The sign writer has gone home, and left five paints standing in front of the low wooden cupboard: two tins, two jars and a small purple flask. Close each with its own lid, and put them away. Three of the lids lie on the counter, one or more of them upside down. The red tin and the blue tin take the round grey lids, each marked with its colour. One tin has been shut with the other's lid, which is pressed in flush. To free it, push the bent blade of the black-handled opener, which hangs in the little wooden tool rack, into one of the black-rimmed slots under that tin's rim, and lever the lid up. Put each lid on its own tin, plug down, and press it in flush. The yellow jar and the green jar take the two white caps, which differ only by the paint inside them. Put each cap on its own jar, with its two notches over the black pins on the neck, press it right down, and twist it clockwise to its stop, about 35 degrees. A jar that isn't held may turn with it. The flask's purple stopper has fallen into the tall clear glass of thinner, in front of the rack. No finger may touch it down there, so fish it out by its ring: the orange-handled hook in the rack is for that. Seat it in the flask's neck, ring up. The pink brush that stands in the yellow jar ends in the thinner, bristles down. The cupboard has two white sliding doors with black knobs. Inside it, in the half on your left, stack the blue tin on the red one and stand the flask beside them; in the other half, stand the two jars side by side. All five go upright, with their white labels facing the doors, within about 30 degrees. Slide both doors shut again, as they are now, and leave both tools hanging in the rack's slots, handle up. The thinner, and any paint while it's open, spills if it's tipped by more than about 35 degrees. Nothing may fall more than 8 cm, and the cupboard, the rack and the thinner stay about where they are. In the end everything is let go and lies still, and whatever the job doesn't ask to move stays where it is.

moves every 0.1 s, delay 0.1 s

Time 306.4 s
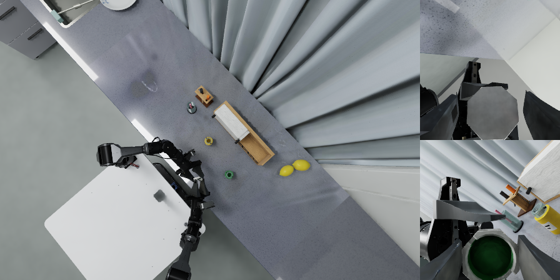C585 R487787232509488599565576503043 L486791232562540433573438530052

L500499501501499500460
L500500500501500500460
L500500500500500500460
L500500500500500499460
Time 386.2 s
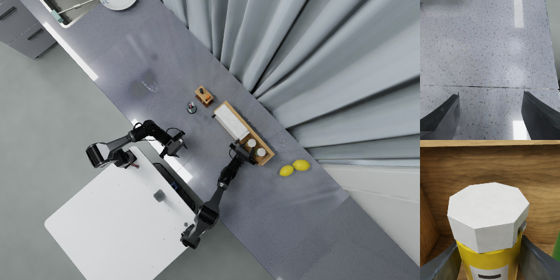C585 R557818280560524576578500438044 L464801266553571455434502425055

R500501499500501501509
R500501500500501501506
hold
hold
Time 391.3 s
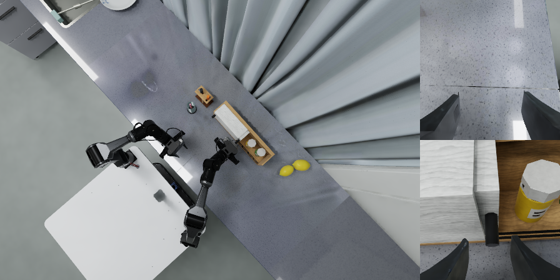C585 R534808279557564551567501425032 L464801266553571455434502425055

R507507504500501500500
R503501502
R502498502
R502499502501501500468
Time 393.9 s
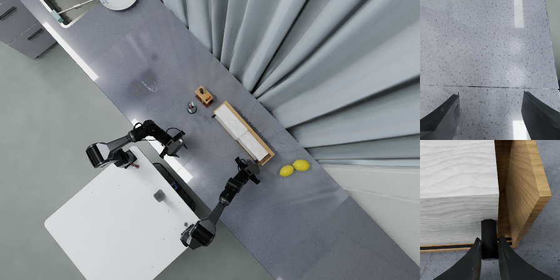C585 R561811253557565550566500425012 L464801266553571455434502425055

R510500491
R510500491
R509500492
R507500495
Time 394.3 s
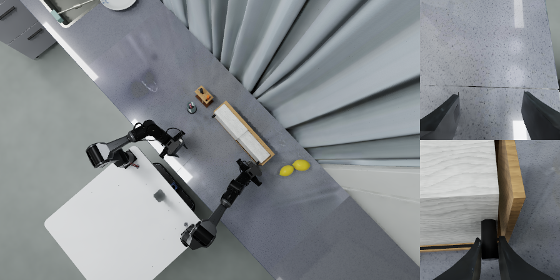C585 R563811250557565550566500425012 L464801266553571455434502425055

R505500497
R504499498
R504499498
R504500498
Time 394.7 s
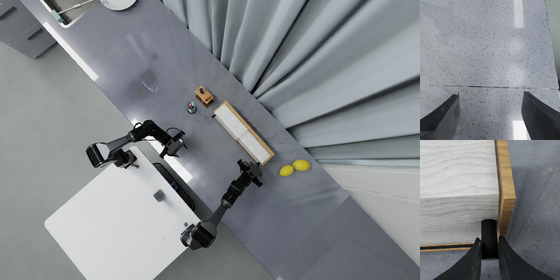C585 R563811250557565550566500425012 L464801266553571455434502425055

R503500499
R503500499
R503500499
R503500499
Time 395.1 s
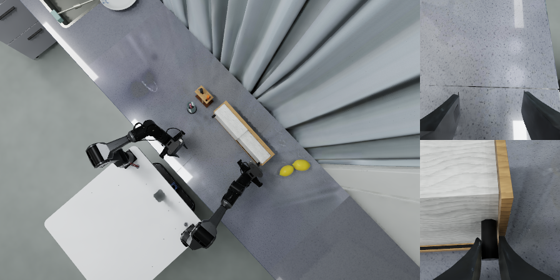C585 R563811249557565550566500425012 L464801266553571455434502425055

R503500499
R502500499
R502499499
R502500499
R502499499
R502500499
R502500499500500500519
R502500499500500500519
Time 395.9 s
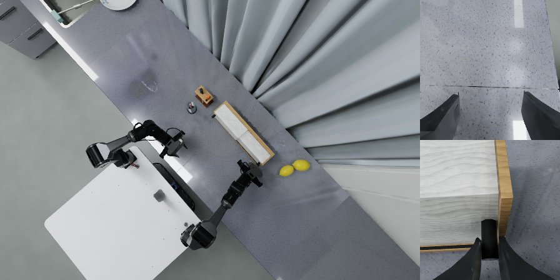C585 R564811249557564551566500425014 L464801266553571455434502425055

R502500499500501500513
R496502503
R495502503
R495502503
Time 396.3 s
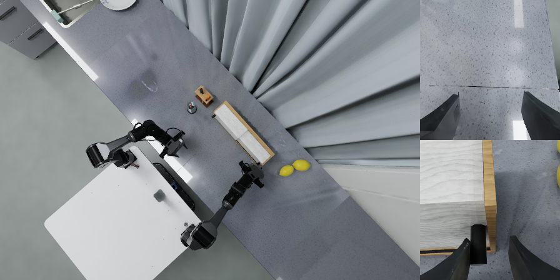C585 R565810248558563551566500425029 L464801266553571455434502425055

R496501503
R496501503
R486494495499499502500
R478488487
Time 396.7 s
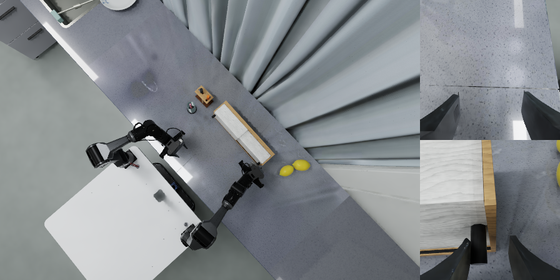C585 R565810248558564550565500424029 L464801266553571455434502425055

R474485483499500502500
R479486487
R483489488
R485492488
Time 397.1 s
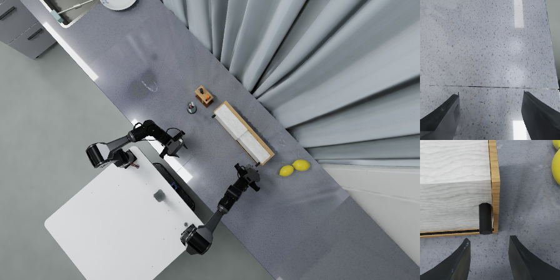C585 R558806244557565550565501424029 L464801266553571455434502425055

R487494488
R489495489
R490496491
R491498492499499500500
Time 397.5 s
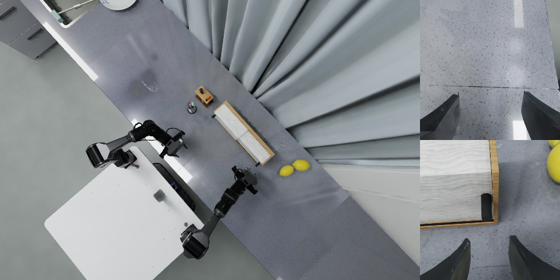C585 R555802241557565550565501424029 L464801266553571455434502425055

R492498492
R493499493
R492499493
R494501495
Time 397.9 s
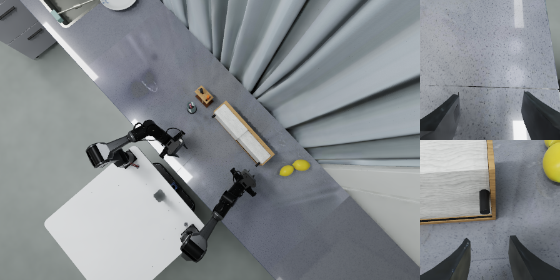C585 R553801239558564550565501424029 L464801266553571455434502425055

R495503497
R497504498
R497505499
R497504499
R497504499
R498503499
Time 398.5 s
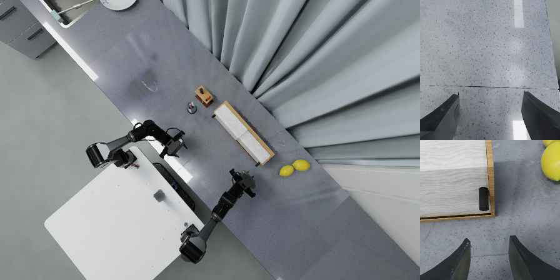C585 R552800238558565550565500424029 L464801266553571455434502425055

R499502500
hold
hold
hold
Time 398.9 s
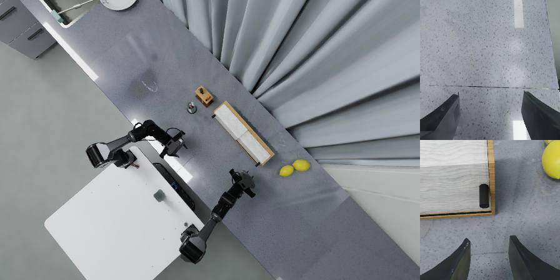C585 R552801238557565550566500425029 L464801266553571455434502425055

hold
hold
hold
hold
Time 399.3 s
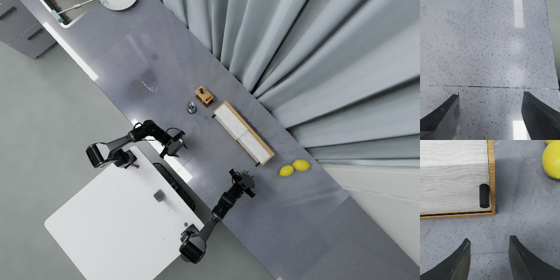C585 R552801238557565550566500425029 L464801266553571455434502425055

hold
hold
hold
hold
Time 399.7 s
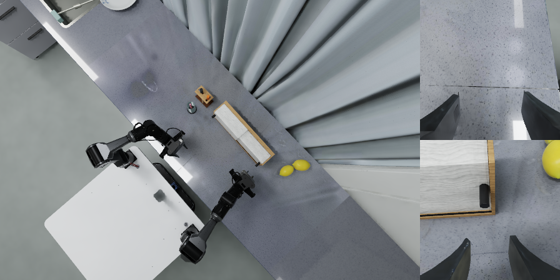C585 R552801238557565550566500425029 L464801266553571455434502425055

hold
hold
hold
hold
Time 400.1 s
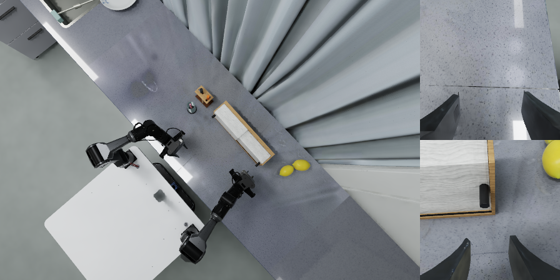C585 R552801238557565550566500425029 L464801266553571455434502425055

done
